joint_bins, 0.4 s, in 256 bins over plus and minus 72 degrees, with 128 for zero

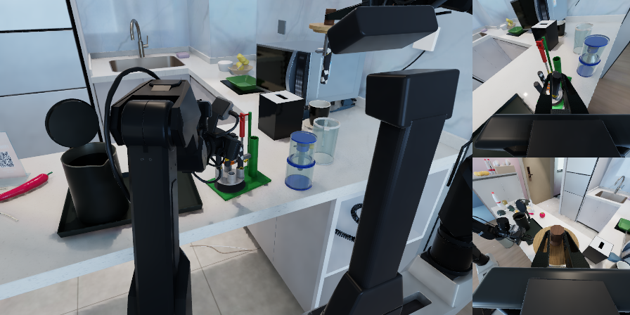R joints 10 89 -110 31 33 -8, 347 -172 472, 69 70 -18, 71 -71 0, 22. L joints -27 105 -43 -49 -24 17, 380 63 193, 61 -76 -24, -80 -58 -18, 17. Camera -278 333 533, 80 -34 -49, -39 -92 0

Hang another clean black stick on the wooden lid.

128 128 128 128 128 128 0 127 130 116 130 110 202 0
